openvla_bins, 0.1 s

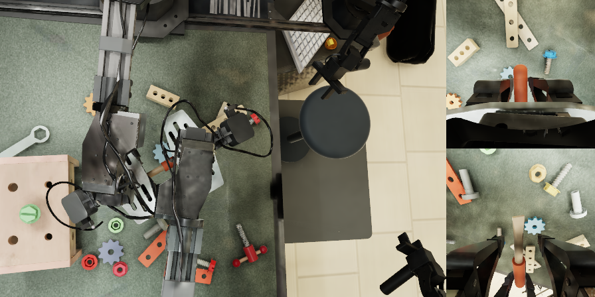R -153 54 717, 2 4 100, -51 -86 5, 43. L -75 11 735, -12 2 99, 49 87 5, 19. Camera 860, 21 -12 -97

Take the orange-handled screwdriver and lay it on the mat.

128 128 128 128 128 129 166 128 128 128 128 128 128 0
